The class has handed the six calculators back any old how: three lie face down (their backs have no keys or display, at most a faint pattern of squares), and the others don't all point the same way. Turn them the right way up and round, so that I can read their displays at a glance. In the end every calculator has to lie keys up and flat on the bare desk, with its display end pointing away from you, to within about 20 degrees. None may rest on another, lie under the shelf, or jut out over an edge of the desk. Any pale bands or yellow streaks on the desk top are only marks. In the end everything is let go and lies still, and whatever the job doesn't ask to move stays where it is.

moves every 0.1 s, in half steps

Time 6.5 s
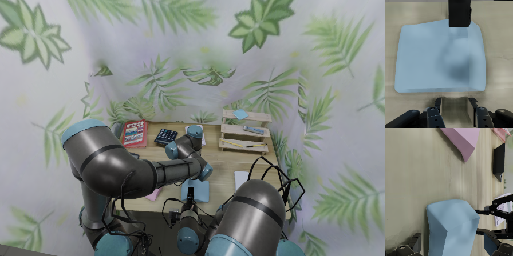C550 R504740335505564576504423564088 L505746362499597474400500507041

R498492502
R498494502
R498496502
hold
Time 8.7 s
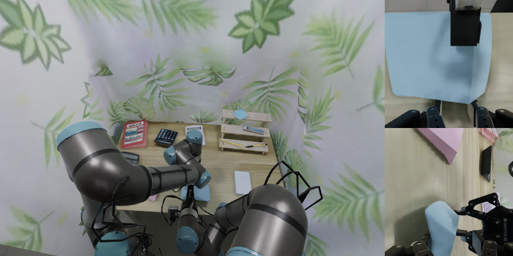C550 R503732337505561579504421561059 L505746355499597474400500507041

R501494512500500502460
R500496506500500500460
R500498504500500500460
R500496502500500500460
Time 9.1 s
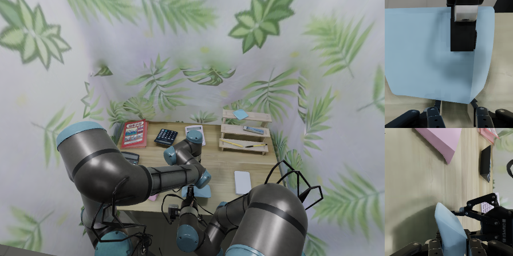C550 R503731338505562579504421561031 L505746355499597474400500507041

R500498500500500500470
R500498500500500500470
R500498500500500502470
hold
hold
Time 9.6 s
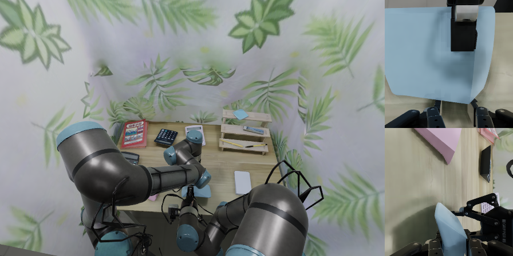C550 R503731338505562579504421562031 L505746355499597474400500507041

hold
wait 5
R500488496 L498486506
R500478492 L501470514
R499452488495504512490 L493440526500498500500
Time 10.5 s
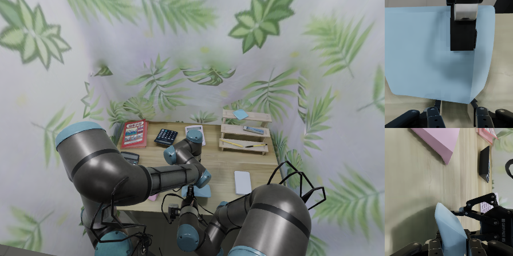C550 R503730338505562579505421561031 L505744355498597474400500507041

R501430484489508525490 L488416537502496500500
R503416488476516551490 L460392542504490500500
R508406496465522572490 L436376545506484500500
R512412505454530586490 L404382540508478500500
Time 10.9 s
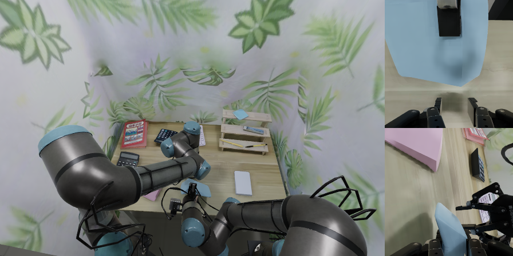C550 R503721337497568573522429567031 L501733360499597475400500503041

R515420511446534597490 L382390535510474502500
R519436517438538599490 L381416527510474502500
R521448521434540599490 L389438521508476502500
R523466523430544597490 L418464512506482500500
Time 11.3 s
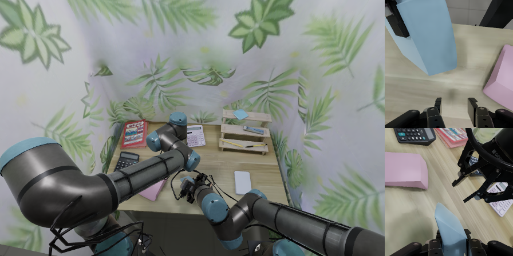C550 R505713339477579557555463574031 L488722364502598479400500493041

R523480525426544595490 L446480506504488500500
R523498527420546592490 L470490503502494500500
R523512527416546590490 L484496501
R521528527412546584490 L492498500
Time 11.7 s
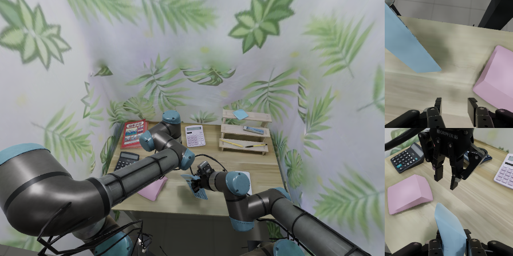C550 R508712343455581537574511566031 L483720364503598480401500489041

R521542527408544582490 L496500500
R517562523405542576490
R515578521401540573490
R513588517411536562490
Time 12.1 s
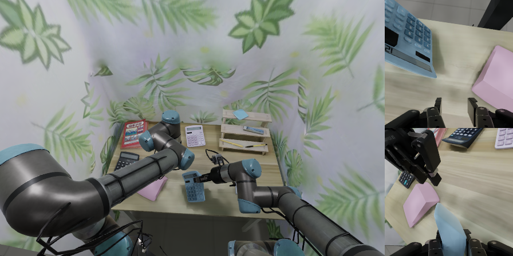C550 R511719345434574515572557540031 L482720364502598480401500489041

R509592514420530552490
R506582510444522537490
R504572506463514524490
R500554502477510513490
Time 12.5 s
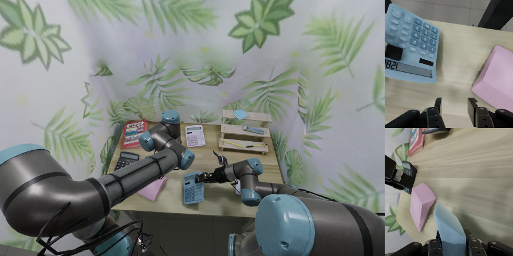C550 R511729347423564504563576515031 L482720364502598480401500489041

R500542500484508507490
R496532496484508501515
R496524496484510499515
R496522496482512495529
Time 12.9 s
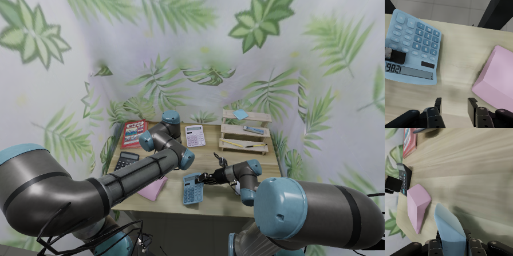C550 R511733347422563503563577508031 L482720364502598480401500489041

R498522494482514493529
R508528494484512491536
R518532495487510489523
R530536493489506484520
